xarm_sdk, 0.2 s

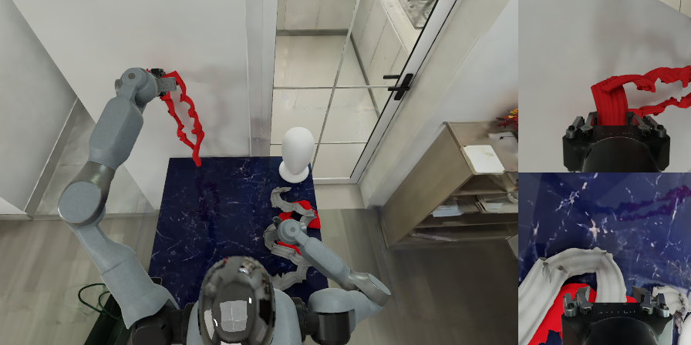R 439 -137 45, 43 12 -89, 87 19 45, 69. L 815 275 622, 82 0 -57, -57 -4 -82, 40. Camera -85 -33 1344, 55 -3 -84, -5 -100 0
right.set_servo_cartesian([439.2, -137.2, 44.6, 153.3, -1.3, 102.8])
right.set_gripper_position(578)
left.set_servo_cartesian([814.6, 274.7, 621.7, -124.9, -1.9, -89.0])
left.set_gripper_position(336)

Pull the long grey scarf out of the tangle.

right.set_servo_cartesian([442.2, -136.0, 38.2, 153.3, -1.5, 102.6])
right.set_gripper_position(567)
left.set_servo_cartesian([814.6, 274.7, 621.5, -124.9, -1.9, -89.0])
left.set_gripper_position(0)
